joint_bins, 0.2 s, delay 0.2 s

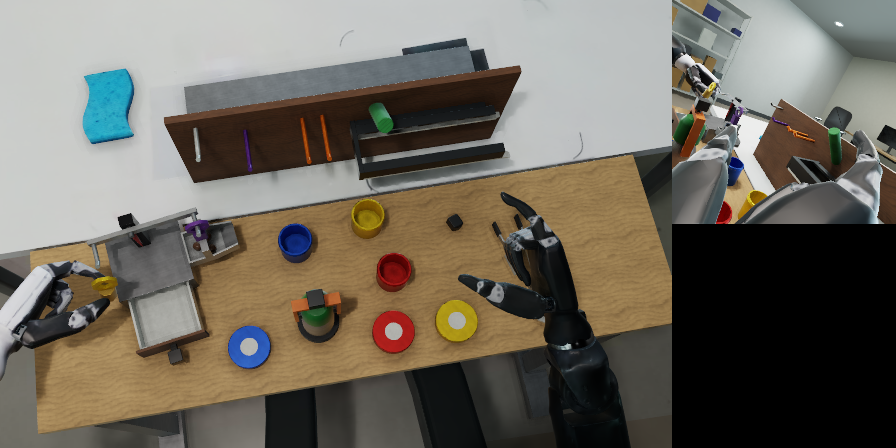R joints -3 -9 0 -15 8 -12 5, 399 -140 205, 38 89 24, 77 -45 45, 92, tips 6 75 176, 8 181 181, -6 95 121, -25 98 124, -43 98 120. L joints -13 57 -7 4 -29 9 -29, 424 323 115, 0 -97 -25, 100 2 -8, 19, tips 4 117 162, 5 162 167, 14 112 108, 34 115 106, 51 120 104. Camera 182 60 1021, 31 -4 -95, -13 -99 0

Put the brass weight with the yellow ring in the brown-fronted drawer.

128 128 128 128 128 128 128 255 128 128 128 128 128 128 128 128 128 128 128 128 128 128 128 127 138 122 113 151 128 133 0 128 128 128 128 128 128 128 128 128 128 128 128 128 128 128
